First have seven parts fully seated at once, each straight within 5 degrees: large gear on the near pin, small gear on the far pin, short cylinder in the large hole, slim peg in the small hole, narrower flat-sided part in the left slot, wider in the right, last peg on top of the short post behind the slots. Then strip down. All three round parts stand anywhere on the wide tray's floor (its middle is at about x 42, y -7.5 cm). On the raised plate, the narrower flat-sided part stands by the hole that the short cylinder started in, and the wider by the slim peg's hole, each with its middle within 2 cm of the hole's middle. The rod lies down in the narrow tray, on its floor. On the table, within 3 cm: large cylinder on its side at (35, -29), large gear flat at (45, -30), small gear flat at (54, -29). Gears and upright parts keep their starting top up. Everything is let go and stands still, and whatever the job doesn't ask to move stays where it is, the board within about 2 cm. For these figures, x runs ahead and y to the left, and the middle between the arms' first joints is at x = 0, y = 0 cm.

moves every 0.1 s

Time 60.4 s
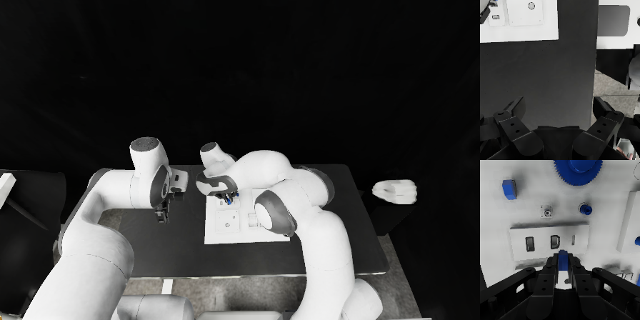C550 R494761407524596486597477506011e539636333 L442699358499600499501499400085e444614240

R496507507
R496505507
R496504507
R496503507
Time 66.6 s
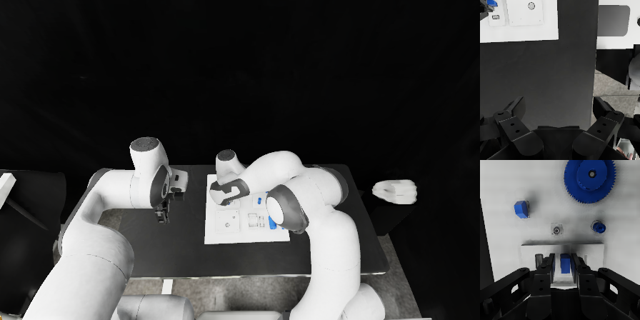C550 R492766411501600501600499503021e546632333 L442699358499600499501499400085e444614240

R512458491
R519453490
R533462493498498501518
R544472496498498500518
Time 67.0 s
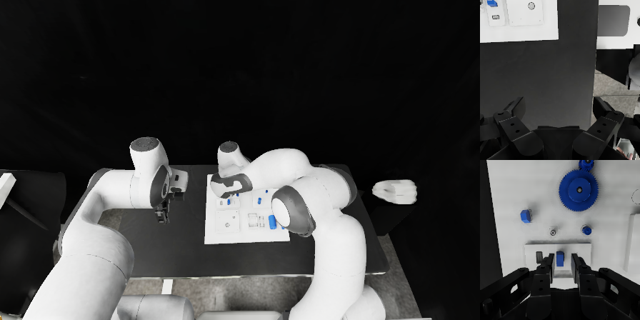C550 R495755414500600502600500504029e549628330 L442699358499600499501499400085e444614240

R552483497498498500517
R554491497497499501500
R554494497497499501500
R553494497
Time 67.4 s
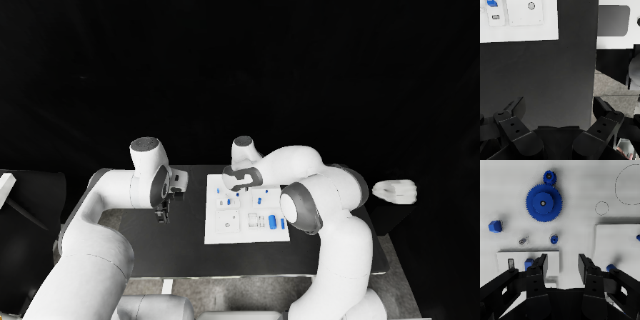C550 R510753419500600502600500504039e555626330 L442699358499600499501499400085e444614240

R552493497
R551492497
R550492497
R550492498
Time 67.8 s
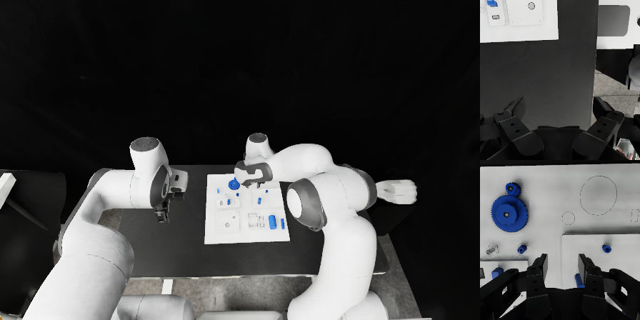C550 R524754424501600501600499504039e559626331 L442699358499600499501499400085e444614240

R550492499
R546492499
R538500497
R529507496
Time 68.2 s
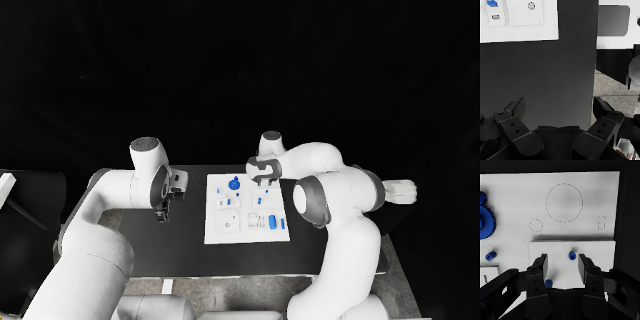C550 R538754427501600501600499503039e563627331 L442699358499600499501499400085e444614240

R516507494
R507510493
R501511494
R500511495
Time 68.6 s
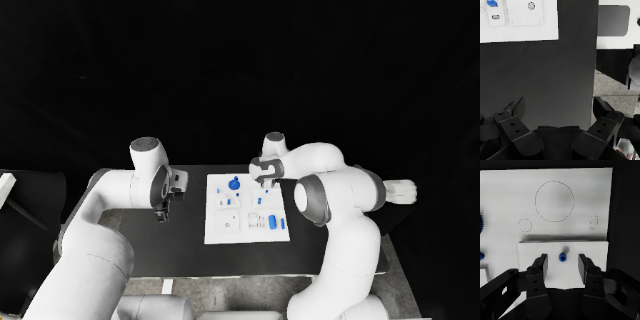C550 R540757427501600500600499503039e564628333 L442699358499600499501499400085e444614240

R500511495
R501511495
R501511495
R502511495
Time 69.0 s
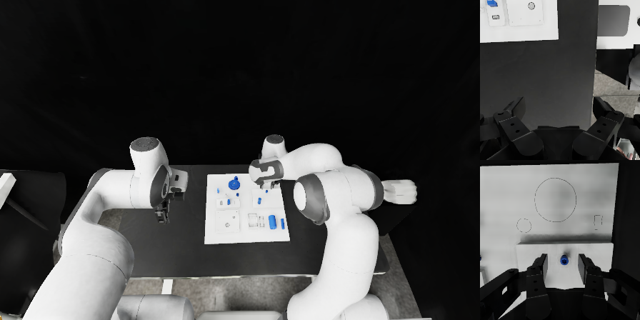C550 R540760427501600499600499503039e564629334 L442699358499600499501499400085e444614240

R502511495
R503508495
R503508494
R503507494
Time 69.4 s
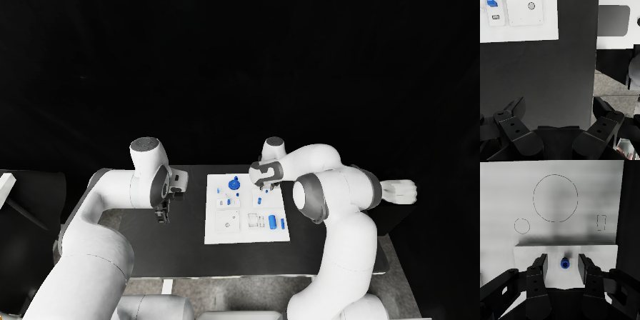C550 R540763426500600499600500503039e564630336 L442699358499600499501499400085e444614240

R503505494
R503506493
R504506493
R504505493
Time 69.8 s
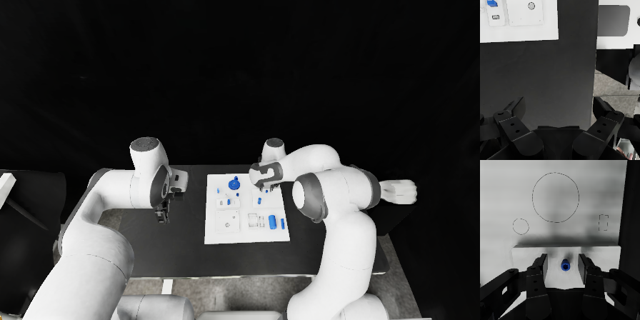C550 R540765426500600499600500503039e564631336 L442699358499600499501499400085e444614240

R504503493
R504501493
R503500493
R503499493
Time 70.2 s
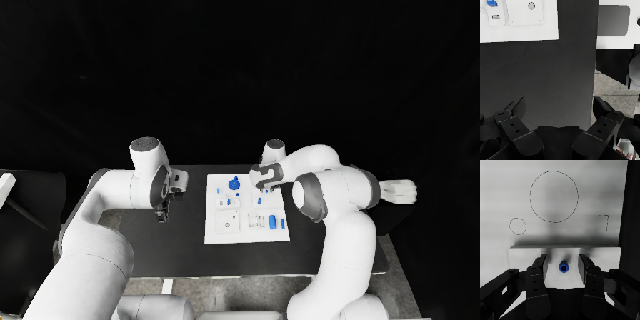C550 R540766426500600500600500504039e564631337 L442699358499600499501499400085e444614240

R501498494
R500496495
R499495495
R500495496
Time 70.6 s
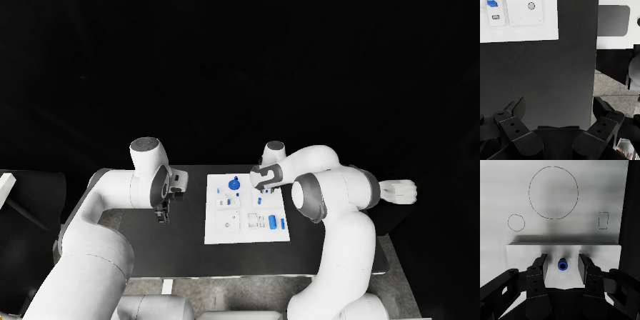C550 R541766425500600500600500505039e564631336 L442699358499600499501499400085e444614240

R500495498
R500497499
hold
hold
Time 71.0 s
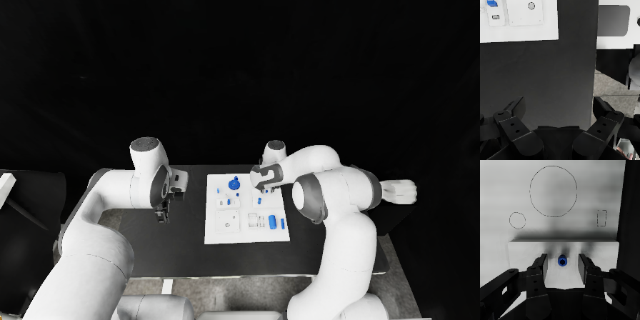C550 R541765424500600500600500505039e564630335 L442699358499600499501499400085e444614240

hold
hold
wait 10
R500501501500500500461
R500501501500500500461
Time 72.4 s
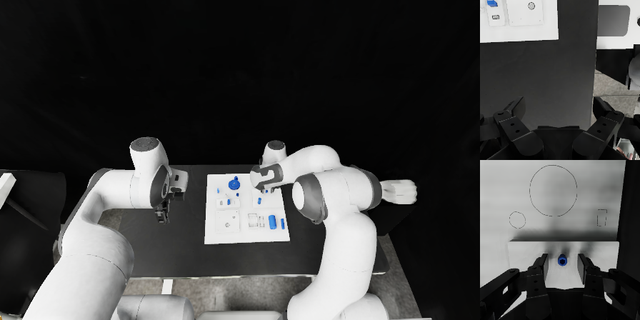C550 R541765424500600500600500505030e564630335 L442699358499600499501499400085e444614240

R500501501500500500462
R500501501500500500478
R500501501500500500489
R500501501500500500489
R500501501500500500489
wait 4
R500498501
R500495501
R500491500
R500487499
R500483499
R500479499
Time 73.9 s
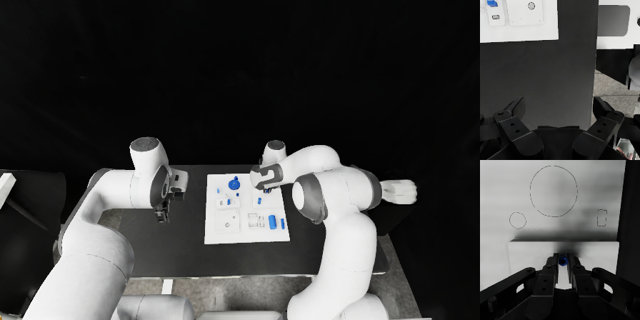C550 R541765424500600500600500505012e564630335 L442699358499600499501499400085e444614240

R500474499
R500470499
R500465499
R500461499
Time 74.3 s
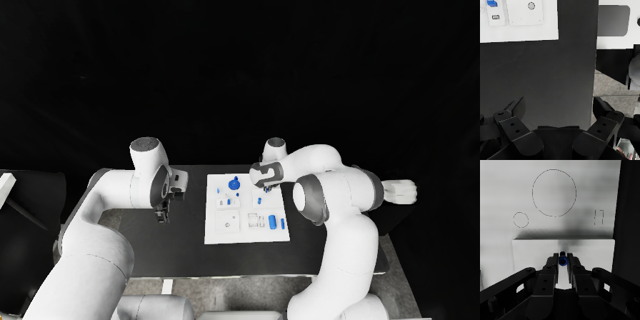C550 R541761425500600500600500505012e564628333 L442699358499600499501499400085e444614240

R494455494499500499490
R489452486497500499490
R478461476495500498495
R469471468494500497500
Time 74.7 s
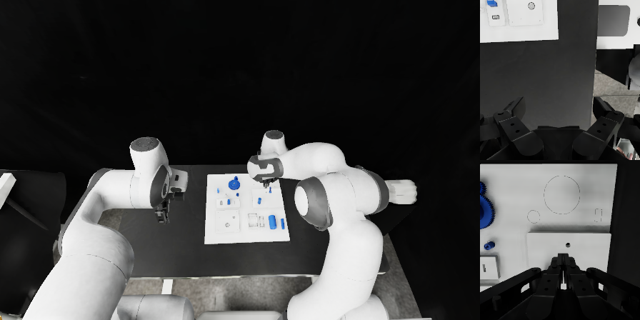C550 R537751423501600498600499506002e563624329 L442699358499600499501499400085e444614240

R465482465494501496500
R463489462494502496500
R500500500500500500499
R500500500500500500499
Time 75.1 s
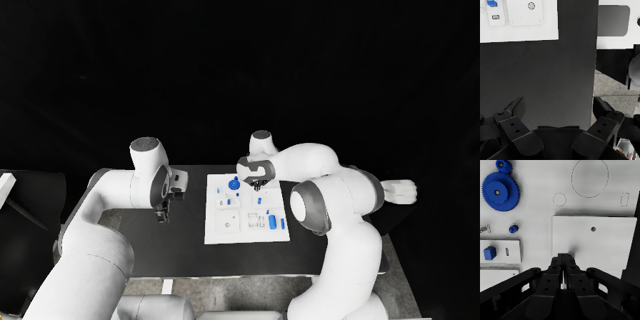C550 R527749418502600494600498507002e560623327 L442699358499600499501499400085e444614240

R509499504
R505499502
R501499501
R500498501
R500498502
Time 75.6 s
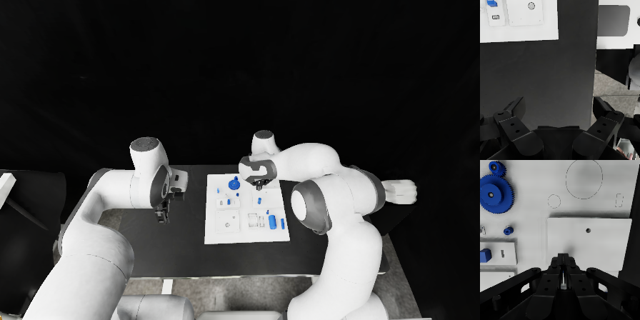C550 R529750418502600494600498507002e560623327 L442699358499600499501499400085e444614240

R502498499498502501523
R505499497496505501523
R509501491492510503523
R513503487489514504510
